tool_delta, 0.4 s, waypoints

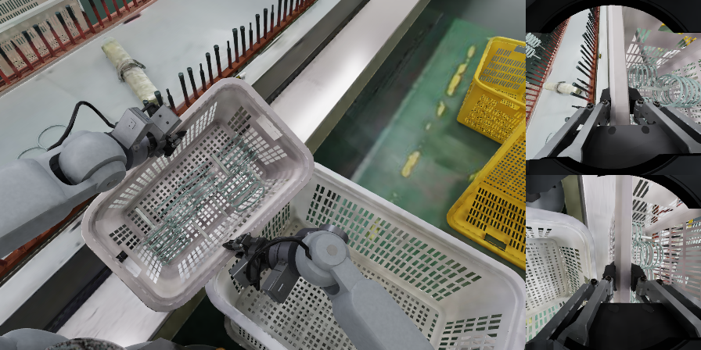R -84 760 267, -66 69 31, -56 -72 40, 21. L -202 603 515, 27 61 75, 74 36 -56, 21. Camera 1078, 0 84 54, 100 0 0

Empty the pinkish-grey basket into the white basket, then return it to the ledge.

R484496493488490501479 L555521503502511513479
